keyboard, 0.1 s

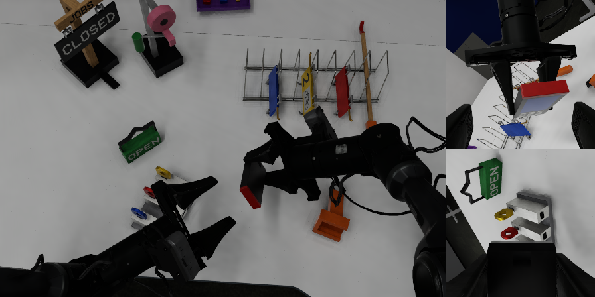R 63 787 308, -76 63 14, 51 72 -47, 48. L -8 735 225, 83 7 56, 35 72 -60, 75. Camera 954, 0 92 40, 100 0 0

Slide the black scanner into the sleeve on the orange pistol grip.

R> a1 r2 k1 e1 j1 x44 L> x1
